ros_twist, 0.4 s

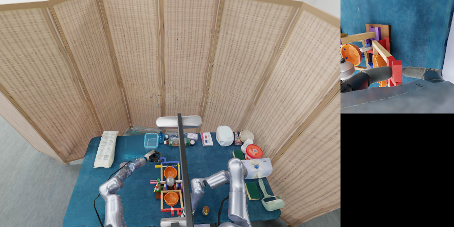R 179 -56 109, 66 -1 -75, -75 2 -66, 14, tips -10 102 112, -23 124 133, -28 81 85, -45 83 78, -63 85 72. L 542 59 104, -15 -96 -23, 93 -6 -37, 16, tips -6 95 115, 14 115 144, 16 84 79, 34 90 74, 51 88 66. Camera -97 30 1247, 69 -3 -72, -4 -100 0

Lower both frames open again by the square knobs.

right_twist: {linear: {x: 0.001, y: -0.001, z: 0.000}, angular: {x: 0.00, y: 0.00, z: 0.00}}
right_gripper: {position: 0.011}
right_thumb: {thumb_x: 0.000, thumb_y: 0.000, thumb_z: 0.000}
right_index: {index_x: 0.000, index_y: 0.000, index_z: 0.000}
right_middle: {middle_x: 0.000, middle_y: 0.000, middle_z: 0.000}
right_ring: {ring_x: 0.000, ring_y: 0.000, ring_z: 0.000}
right_little: {little_x: 0.000, little_y: 0.000, little_z: 0.000}
left_twist: {linear: {x: 0.001, y: 0.001, z: 0.000}, angular: {x: 0.00, y: 0.00, z: 0.00}}
left_gripper: {position: 0.011}
left_thumb: {thumb_x: 0.000, thumb_y: 0.000, thumb_z: 0.000}
left_index: {index_x: 0.000, index_y: 0.000, index_z: 0.000}
left_middle: {middle_x: 0.000, middle_y: 0.000, middle_z: 0.000}
left_ring: {ring_x: 0.000, ring_y: 0.000, ring_z: 0.000}
left_little: {little_x: 0.000, little_y: 0.000, little_z: 0.000}
